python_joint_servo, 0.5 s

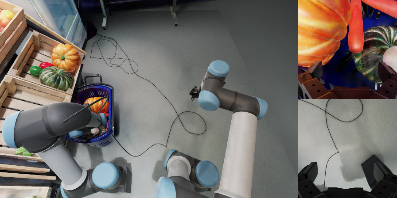R joints -204 -117 115 -90 -90 18, 333 -249 630, 3 -2 -100, -66 -75 -1, 85. L joints -163 -68 135 -175 -95 81, 423 500 306, 31 1 -95, -86 -43 -28, 85. Camera -96 24 1362, 54 1 -84, -1 -100 -2
right.servo_j([-3.561, -2.047, 2.012, -1.574, -1.571, 0.307])
right.gripper.move(0.085)
left.servo_j([-2.839, -1.182, 2.362, -3.057, -1.659, 1.419])
left.gripper.move(0.085)

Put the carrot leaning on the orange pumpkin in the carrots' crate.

left.servo_j([-2.859, -1.100, 2.384, -3.170, -1.679, 1.326])
